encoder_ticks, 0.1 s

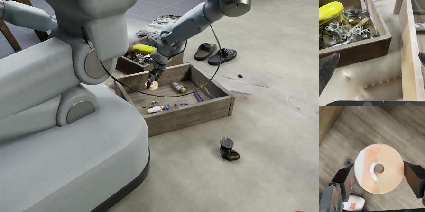R joints 5 74 -89 84 40 -29 -24, 318 82 105, -11 34 -94, 96 27 -1, 64. L joints 119 -60 -47 -114 -25 6 15, 302 325 224, 79 -22 -57, -26 -97 1, 101. Camera -429 -732 775, 57 58 -59, 71 -70 0
2103,2889,1034,3002,2506,1714,1780,64,3397,1362,1510,746,1759,2119,2220,101

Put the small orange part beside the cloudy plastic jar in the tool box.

2111,2918,1035,2918,2502,1753,1738,40,3397,1362,1510,746,1759,2119,2220,101
